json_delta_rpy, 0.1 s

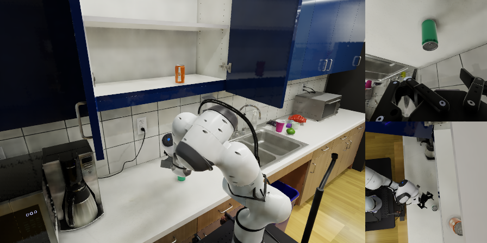R 562 -53 216, 51 -51 -69, 73 69 4, 88. Camera -335 572 866, 75 -55 -36, -59 -81 0

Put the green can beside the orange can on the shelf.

{"arm": {"position": {"x": 2.0, "y": 1.9, "z": -14.5}, "rotation": {"roll": 0.2, "pitch": 0.6, "yaw": -1.2}}}
